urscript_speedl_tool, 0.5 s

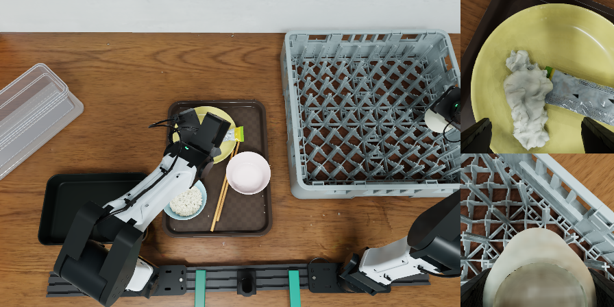R 546 711 374, 38 81 45, 74 4 -68, 63. L -87 813 332, -14 82 56, 92 -9 37, 56. Camera 907, 0 94 35, 100 0 0

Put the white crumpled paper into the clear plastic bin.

speedl(in_tool([-0.075, 0.018, 0.119, -0.07, -0.33, 0.00]), a=5) # right
rq_move(114) # right
speedl(in_tool([-0.050, -0.006, 0.080, 0.13, -0.13, 0.08]), a=5) # left
rq_move(106) # left
